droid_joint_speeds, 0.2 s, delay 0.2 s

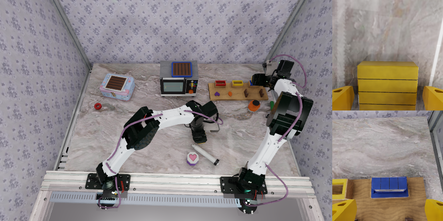R joints -22 120 91 -16 -17 -14, 535 -469 112, 73 1 -68, -1 -100 -3, 65. L joints -59 131 105 -49 6 24, 245 -128 19, 3 -25 -97, -99 -11 -1, 64. Camera -167 13 906, 53 4 -85, 3 -100 -2

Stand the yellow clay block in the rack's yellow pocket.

[0.00, 0.00, 0.00, 0.00, 0.00, 0.00, 0.29, 0.00, 0.00, 0.00, 0.00, 0.00, 0.00, 0.32]
